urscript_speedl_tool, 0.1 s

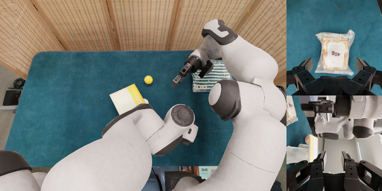R 155 665 340, -69 0 -72, 0 -100 0, 30. L 121 765 118, 3 100 1, -43 2 -90, 85. Camera 851, -1 93 37, 100 1 0

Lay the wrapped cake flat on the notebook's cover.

speedl(in_tool([0.000, 0.000, 0.000, 0.00, 0.00, 0.00]), a=5) # right
rq_move(164) # right
speedl(in_tool([0.002, -0.003, 0.004, 0.03, 0.00, -0.01]), a=5) # left
rq_move(0) # left
